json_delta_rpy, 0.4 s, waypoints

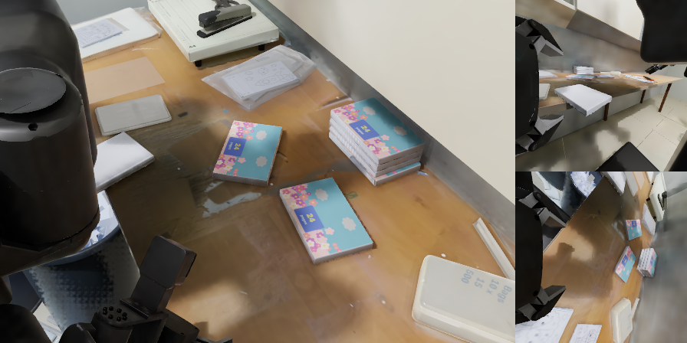R 115 -226 81, 61 35 -71, 50 -86 0, 107. L 32 314 69, 71 -65 -27, -29 9 -95, 107. Camera 13 -600 727, 34 65 -68, 89 -46 0

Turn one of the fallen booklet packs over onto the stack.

{"right": {"position": {"x": -0.1, "y": -0.1, "z": -0.2}}, "left": {"position": {"x": -3.5, "y": -0.1, "z": -29.4}, "rotation": {"roll": -0.5, "pitch": -15.9, "yaw": -5.8}}}
